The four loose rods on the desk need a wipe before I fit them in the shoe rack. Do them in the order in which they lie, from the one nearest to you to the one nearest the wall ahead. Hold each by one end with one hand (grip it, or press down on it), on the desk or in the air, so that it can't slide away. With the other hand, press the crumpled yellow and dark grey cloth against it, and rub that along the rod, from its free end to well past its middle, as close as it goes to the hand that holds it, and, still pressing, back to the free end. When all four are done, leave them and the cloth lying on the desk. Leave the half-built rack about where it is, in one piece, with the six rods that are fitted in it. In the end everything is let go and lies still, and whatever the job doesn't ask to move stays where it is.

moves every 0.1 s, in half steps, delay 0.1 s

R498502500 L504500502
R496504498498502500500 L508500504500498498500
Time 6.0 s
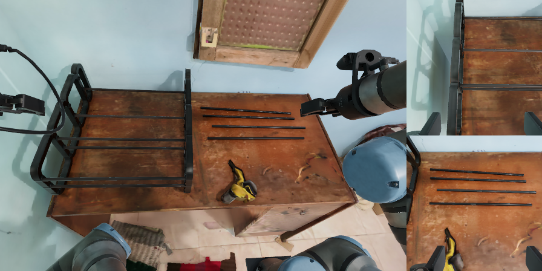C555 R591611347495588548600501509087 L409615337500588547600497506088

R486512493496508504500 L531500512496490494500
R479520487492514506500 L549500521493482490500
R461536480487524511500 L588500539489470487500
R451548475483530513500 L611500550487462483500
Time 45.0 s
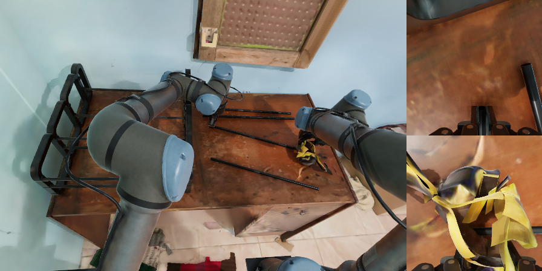C555 R637704383489599503404488524046 L536713408499600500525500597010

R500512500
R500510500
R500508498
R498506498
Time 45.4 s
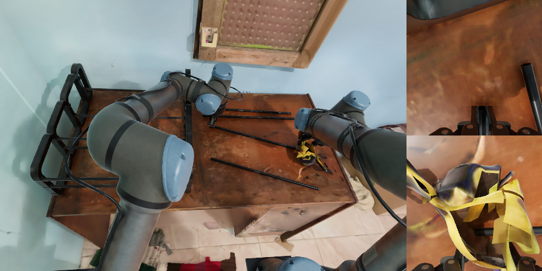C555 R638706383489599504404488524046 L536713408499600500525500597010

R498506498
R498506496
R500506496
R500504496
R498504496
R498504496
R498504496
R498504496
R498504496
R498504496
R498504496
R498504496
R494504498
R490504499
R466504506
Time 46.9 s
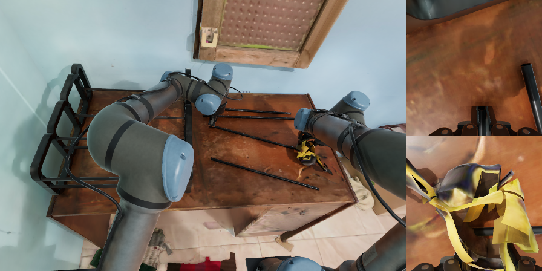C555 R637706384489599504404488524046 L536713408499600500525500597010

R445502511
R411502519
R395502522
R381502526
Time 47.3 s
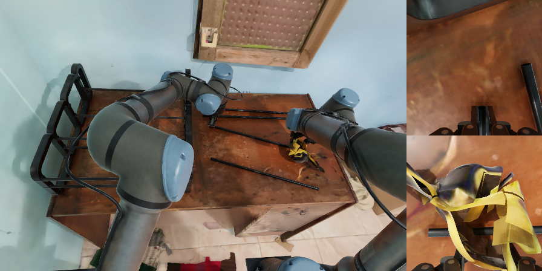C555 R627706386489599504404488524046 L536713408499600500525500597010

R381502526
R379500528
R379500528
R379500528
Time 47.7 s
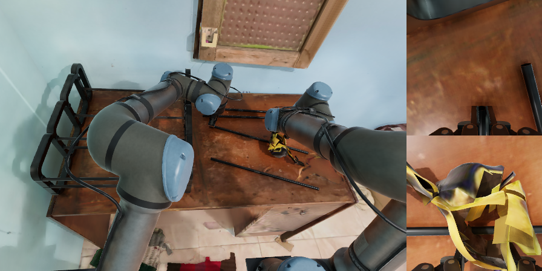C555 R605706392489599503404488524046 L535713408499600500525500597010

R379502530
R379502530
R379502530
R381500528
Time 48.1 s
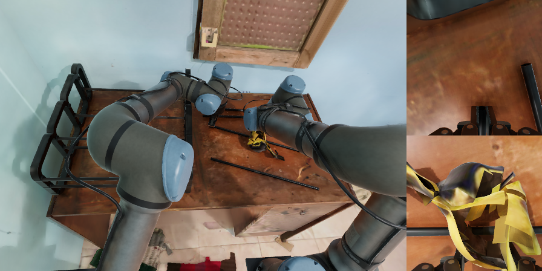C555 R583706398489599504404488524046 L535713408499600500525500597011

R383502528
R403502523
R421502518
R452502509
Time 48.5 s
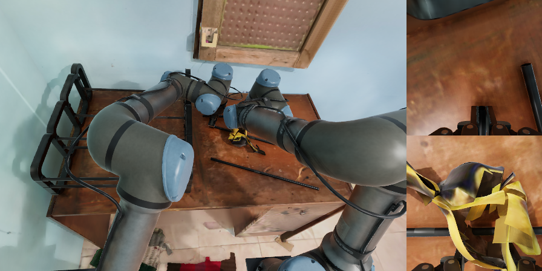C555 R564706403489599504404488524046 L535713408499600500525500597011

R470502506
R490502501
R494502500
hold
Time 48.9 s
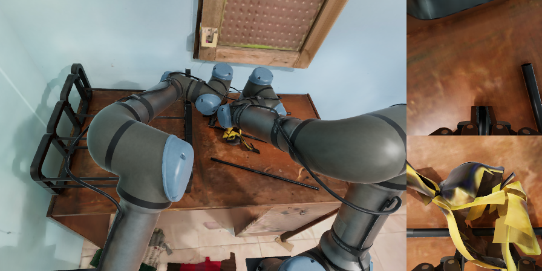C555 R559706404489599504404488524046 L535713408499600500525500597011

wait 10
R502502496
R506502496
R529502488
R553502483
R587502473
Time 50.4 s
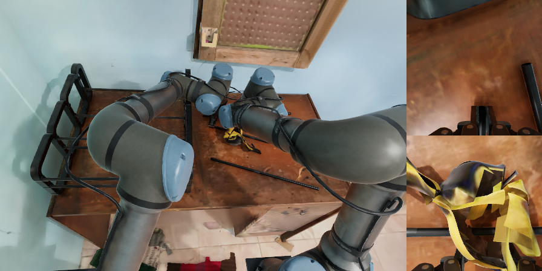C555 R562706403489599504404488524046 L536713408499600500525500597011

R605502470
R618502466
R618502466
R620502464
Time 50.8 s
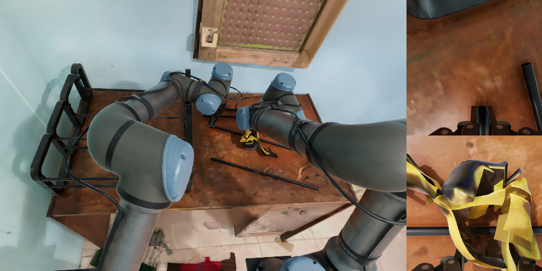C555 R581706398489599504404488524046 L536713408499600500525500597011

R622500463
R622500465
R620500466
R618500466
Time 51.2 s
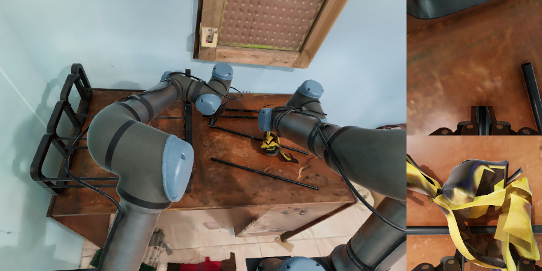C555 R603706392489599503404488524046 L536713408499600500525500597011

R620500466
R618500466
R616500468
R595500475
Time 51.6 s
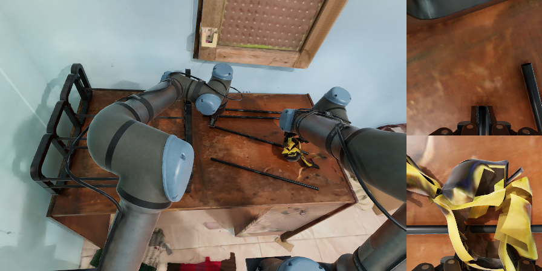C555 R625706386489599503404488524046 L536713408499600500525500597011

R577502480
R545502488
R526502493
R508500498
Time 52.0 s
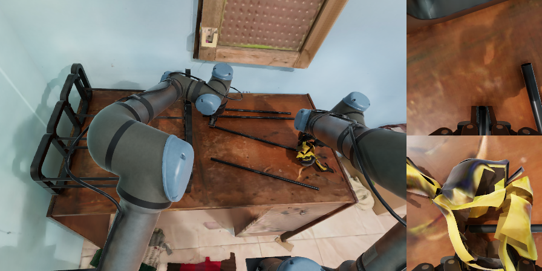C555 R638707383489599503404488524046 L536713408499600500525500597011

hold
hold
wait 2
R500494500
R500490500
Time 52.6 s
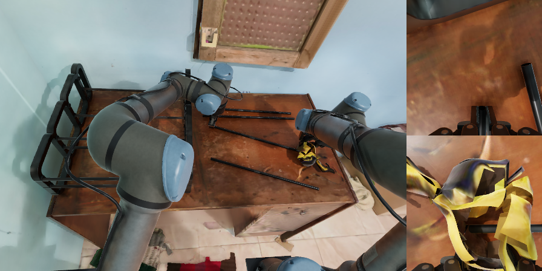C555 R639707383489599503404488524046 L536713408499600500525500597011

R496484500
R492482500
R490486501
R490494501
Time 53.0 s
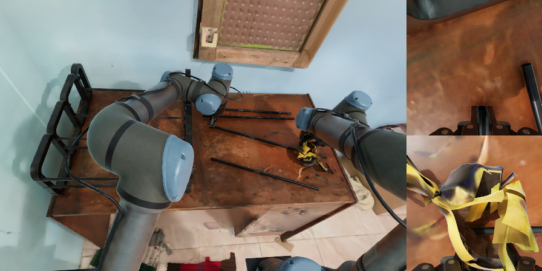C555 R638705382489599503404488524046 L536713408499600500525500597010

R494500498
R496502500
hold
hold
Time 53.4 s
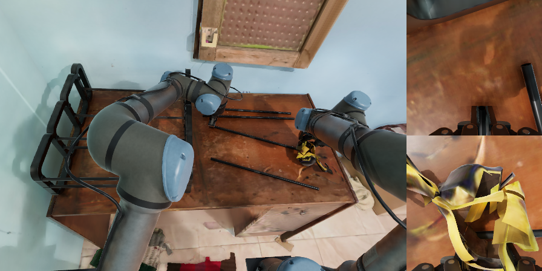C555 R637705382489599503404488524046 L536713408499600500525500597010

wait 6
R500500502
R500506502
R500510502
R500510500
R500510498
R500508498
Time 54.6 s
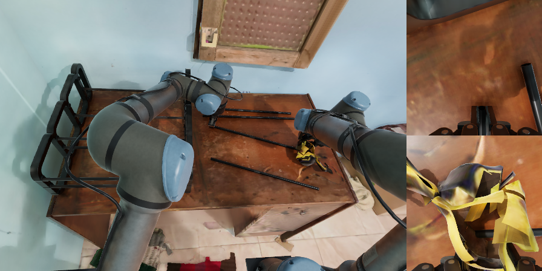C555 R637706383489599504404488524046 L536713408499600500525500597010

R500508498
R500506496
R500506496
R500506496
R500506496
R500506496
R500506496
R500506496
R500506496
R500506496
R500506496
R500506496
R494506498
R490504499
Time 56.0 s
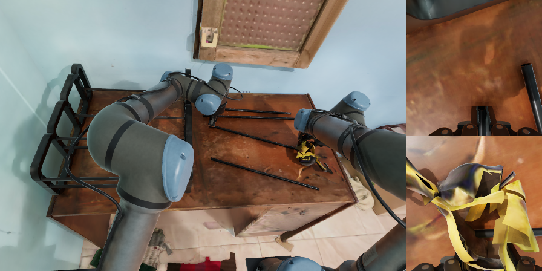C555 R637706383489599504404488524046 L536713408499600500525500597010

R466504506
R448504509
R415504519
R399504521
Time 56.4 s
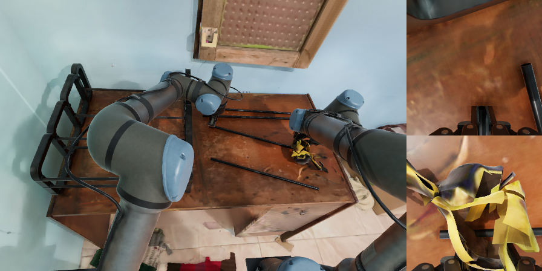C555 R631706385489599504404488524046 L536713408499600500525500597010

R383504526
R383504526
R381504526
R383504526
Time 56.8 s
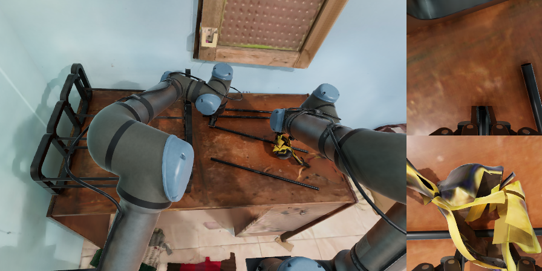C555 R610706390489599504404488524046 L536713408499600500525500597010

R383504526
R383506528
R381506530
R381506530
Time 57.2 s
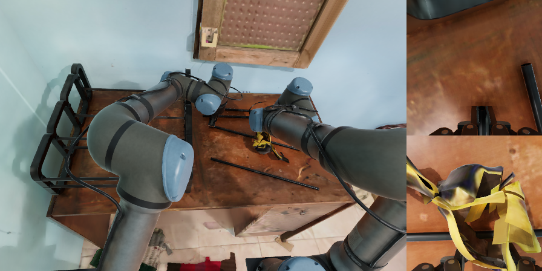C555 R588705395489599504404488524046 L536713408499600500525500597010

R383506528
R387506526
R407506521
R423506518
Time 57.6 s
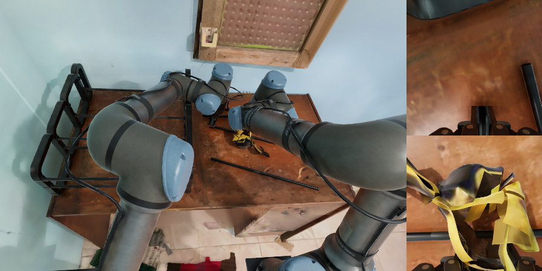C555 R567706401489599504404488524046 L535713408499600500525500597010

R456506510
R474506505
R494506500
R496506498
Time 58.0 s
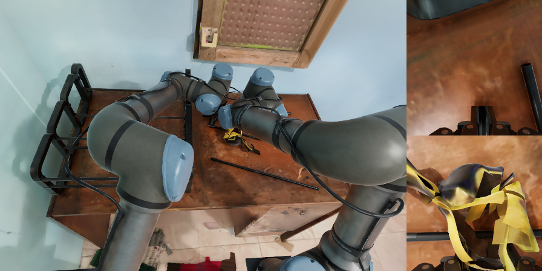C555 R559706403489599504404488524046 L535713408499600500525500597010

R500506498
R500506498
R500506498
R500506498
R500506498
R500506498
R500506498
R500506498
R500506498
R500506498
R500506498
R504504498
R508504496
R532502490
R555502483
R589504475
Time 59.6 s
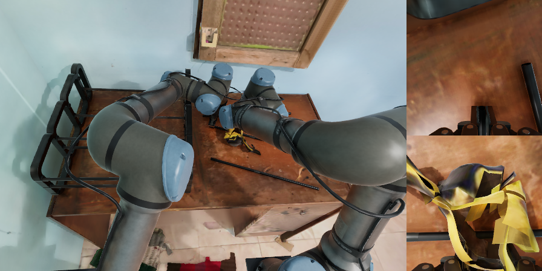C555 R562706402488599504404488524046 L536713408499600500525500597010

R603504471
R618504468
R618504468
R620504468
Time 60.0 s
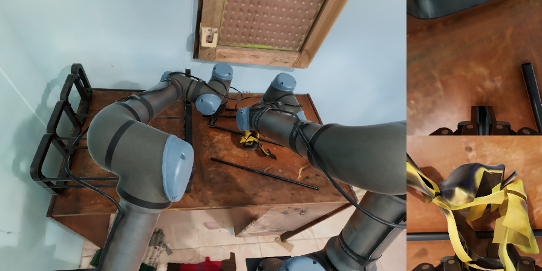C555 R580706397488599504404488524046 L536713408499600500525500597010

R620504466
R620504466
R620504466
R620504466
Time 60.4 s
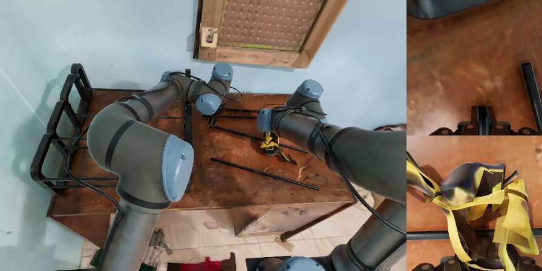C555 R602706392489599504404488524046 L536713408499600500525500597010

R620504464
R618504464
R614504466
R597506473
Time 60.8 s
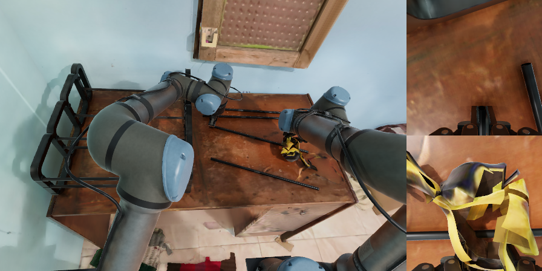C555 R624706386489599504404488524046 L536713408499600500525500597010

R579506478
R547506485
R528506491
R508506496
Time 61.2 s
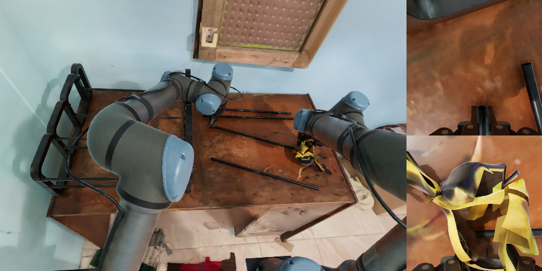C555 R637706383489599504404488524046 L536713408499600500525500597010

R504506498
R502506498
R502504498
R502504496
R502504496
R502506496
R502506498
R502504498
R502504496
R502504496
R502506496
R502506496
R502504496
R502504496
R502504496
R502498496
R502490496
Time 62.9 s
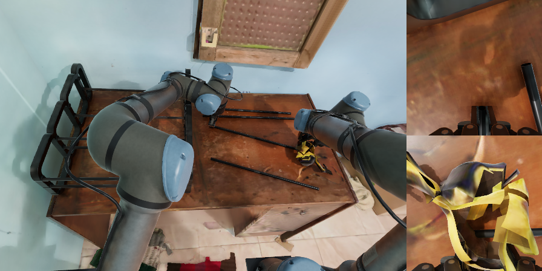C555 R637706383489599504404488524046 L536713408499600500525500597010

R502474498 L500496498
R502460504 L500492498
R501462518 L501492480
R500472532 L502494464
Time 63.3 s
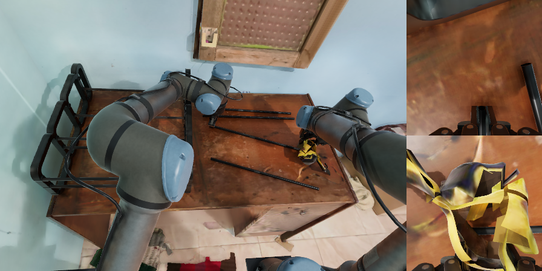C555 R637701383489599503404488524046 L535712408499600500525500597010

R497488552 L506496428
R495498562 L511496403
R494504568 L512496381
R495502564 L512496379
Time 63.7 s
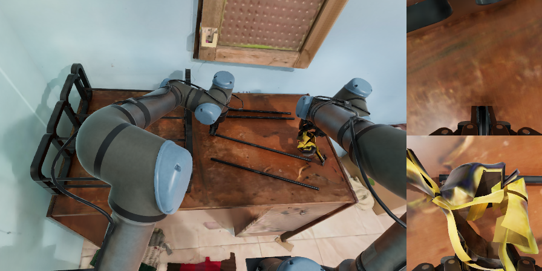C555 R637698392489599503404488524046 L536712394499600500525501597010

R496504544 L510498391
R499502528 L509500407
R499504510 L507502444
R500502506 L504506470
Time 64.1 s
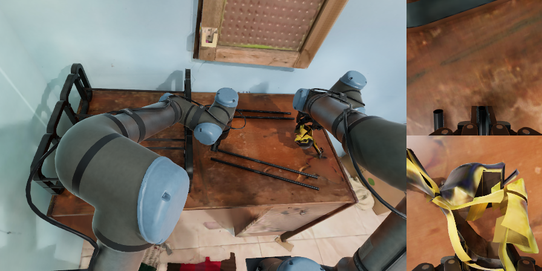C555 R636698400489599503404488524046 L537712375499600500525500597010

R500508500 L504504492
R502514500 L504502496
R502520500 L504500496
R500522498 L502500498
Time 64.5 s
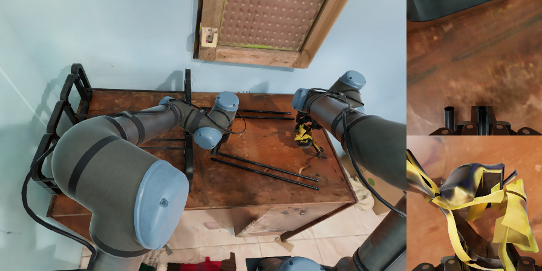C555 R636699400489599504404488524046 L537713373499600500525500597010

R500518498
R500512498
R502508500
R502506498
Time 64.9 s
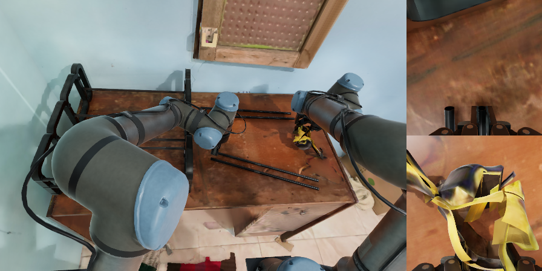C555 R636701400489599504404488524046 L537713373499600500525500597010

R502504500
R500502500
R500502500
R500502500 L500500500500500500517
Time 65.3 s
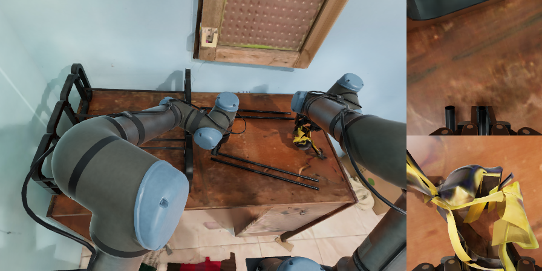C555 R636702400489599503404488524046 L538713373499600500525500597010

L500500500500500500517
L500500500500500500517
L500500500500500500509
hold
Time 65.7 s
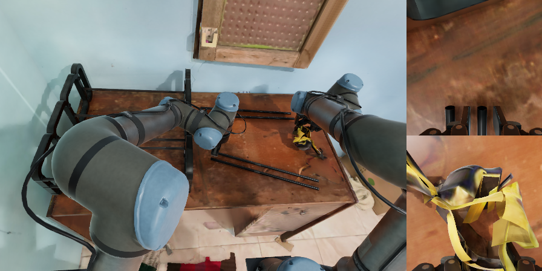C555 R636702400489599503404488524046 L538713373499600500525500597027

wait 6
L500498500
hold
L500482500
L500466500
L501446516500498500500
L500442532500496500500
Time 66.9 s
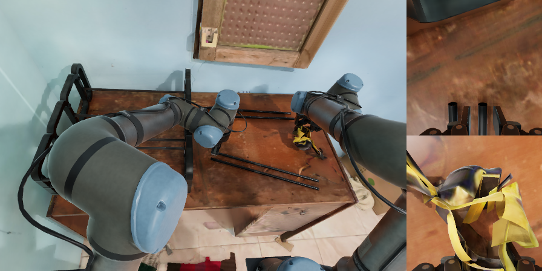C555 R636702400489599503404488524045 L538709373499600500525500597027

L496452576500488500500
L490468609502482500500
L488490643500476500500
L486500649500474500500
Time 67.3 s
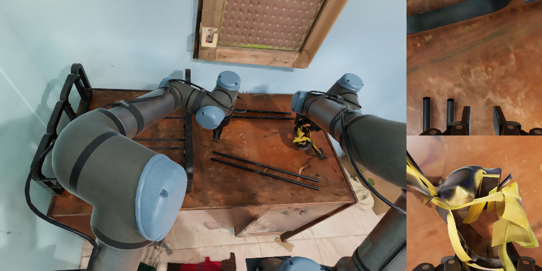C555 R636702400489599503404488524045 L537701387499600500518500598027

L486504655500472500506
L488504649500474500506
L488506619500480500507
L491506589498484500500
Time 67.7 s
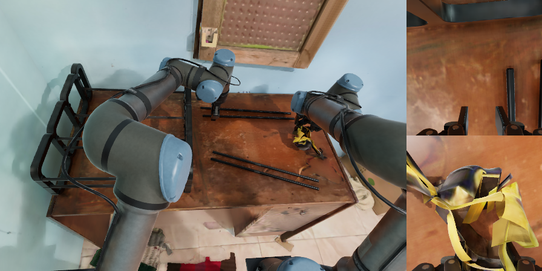C555 R636702400489599503404488524045 L535700415499600500501500600033

L494506544498492500500
L497504524
L496504504
L496502502
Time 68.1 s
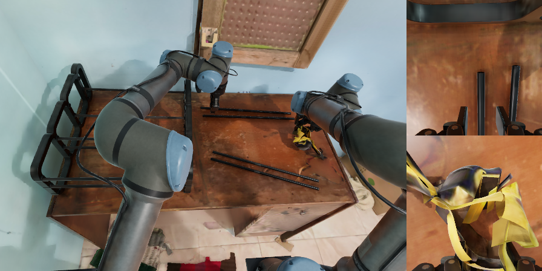C555 R636702400489599503404488524045 L535701423499600500497500600034

L496504500
L498504500
hold
hold
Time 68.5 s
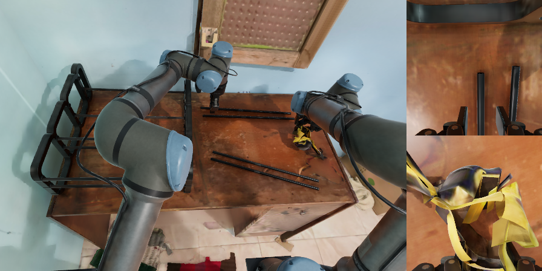C555 R636702400489599503404488524045 L534701423499600500496500600034

L498504502
L498506502
L498518500
L496528498
L496544498
L498550498
